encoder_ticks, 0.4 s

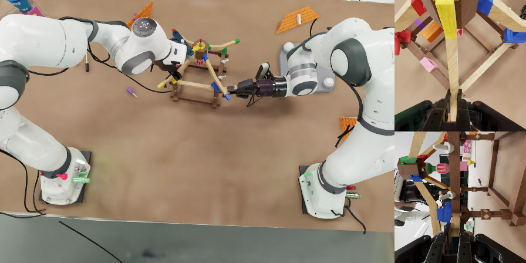R joints 21 29 -2 -141 101 91 -81, 328 -128 137, -14 99 1, 2 1 -100, 18. L joints -29 1 -21 -138 3 153 0, 359 99 188, 16 -20 -97, -79 -62 0, 12. Camera -262 -6 1205, 35 0 -94, 5 -100 2
2287,2379,2022,449,3197,3079,1131,18,1716,2060,1811,482,2079,3789,2052,12

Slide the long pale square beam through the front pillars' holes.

2295,2383,2033,461,3214,3088,1136,0,1716,2060,1811,482,2079,3789,2052,0
